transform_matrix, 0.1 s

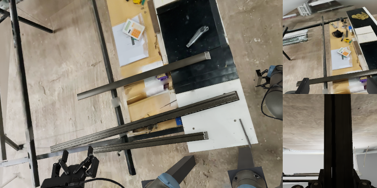R 522 -451 -434, 0 94 -33, -100 0 0, 41. L 357 209 654, 82 10 -56, -4 -97 -22, 88. Camera 370 -321 1269, 16 38 -91, -21 -89 -41
right matrix: 0.001 -1.000 0.002 0.522 -0.331 0.001 0.944 -0.451 -0.944 -0.002 -0.331 -0.434; gripper: 0.041
left matrix: 0.571 -0.041 0.820 0.357 -0.207 -0.974 0.095 0.209 0.794 -0.224 -0.565 0.654; gripper: 0.088

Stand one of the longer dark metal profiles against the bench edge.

right matrix: -0.001 -1.000 0.002 0.521 -0.325 0.002 0.946 -0.450 -0.946 0.000 -0.325 -0.436; gripper: 0.001
left matrix: 0.572 -0.041 0.819 0.358 -0.207 -0.974 0.095 0.209 0.794 -0.224 -0.565 0.654
